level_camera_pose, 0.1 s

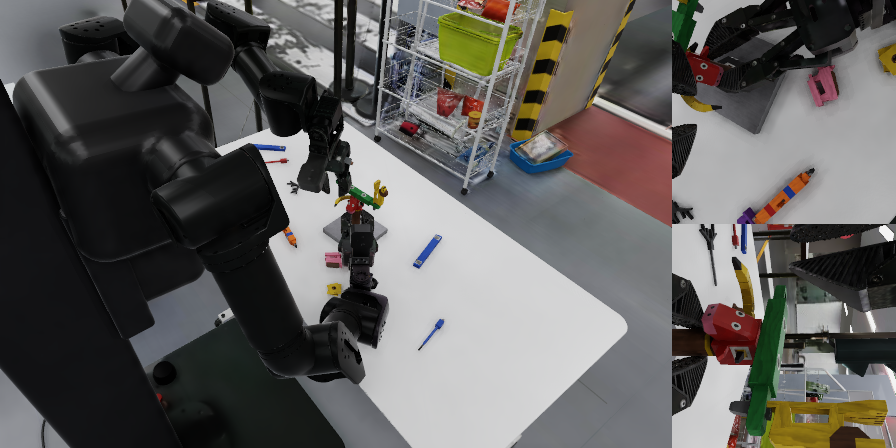R 64 847 937, 0 -1 100, 100 1 0, 22. L 5 755 914, 8 96 27, -95 -1 32, 24. Camera 924, 1 69 73, 100 -1 0
R516712484500499600600501500022 L501689478508596527405499532024

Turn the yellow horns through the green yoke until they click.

R516712484500499600600501500000 L501692480508596527405499532024
